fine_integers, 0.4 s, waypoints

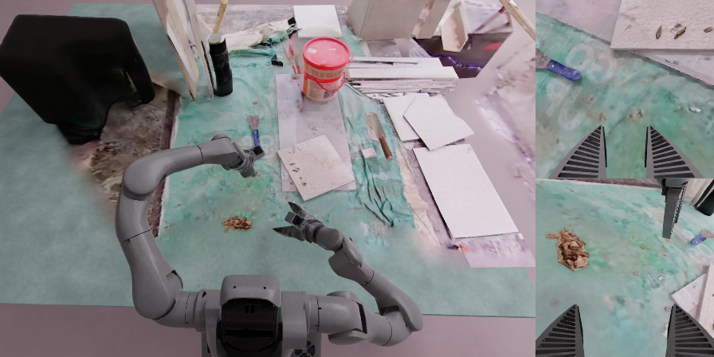R 398 -85 77, 55 49 -68, 82 -48 31, 113. L 624 59 85, 43 -12 -89, -77 -57 -29, 54. Camera -88 -44 1187, 52 2 -86, 3 -100 -1
39750,-8510,7730,-23203,-15320,-11966,11332,62394,5896,8512,-26123,14055,-6840,5355

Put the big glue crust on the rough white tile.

41086,-5138,8370,-21613,-18992,-10356,10759,60536,12054,8944,-26443,13457,-6136,7284
